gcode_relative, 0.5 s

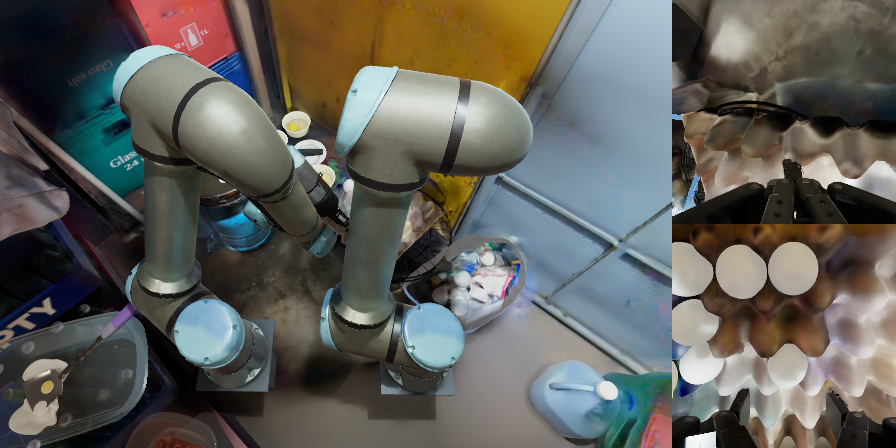R 461 -121 283, -24 25 -94, -71 -70 -1, 65. L 361 -51 255, -10 -48 -87, 71 58 -40, 0. Camera -165 -46 1232, 48 3 -88, 2 -100 -2

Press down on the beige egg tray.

T1 G91 G1 X-0.6 Y-0.2 Z-25.1 A-0.5 B0.2 C0.0 S59.8
T2 G91 G1 X0.0 Y0.4 Z-2.0
